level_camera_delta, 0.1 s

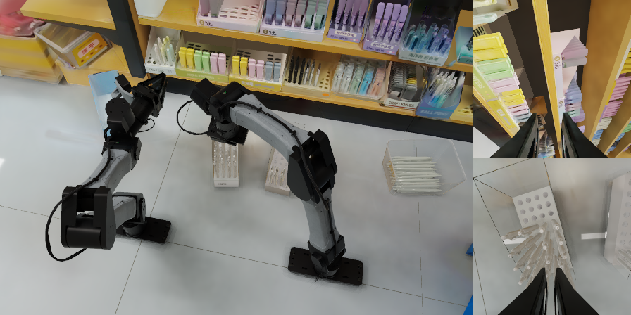R -19 922 649, 4 96 28, 96 3 -27, 10. L -206 810 769, 46 -12 88, 5 -99 -16, 23. Camera 1100, 0 84 54, 100 0 0

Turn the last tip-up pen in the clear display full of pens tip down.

R487509513499484498499 L500500500500500500501
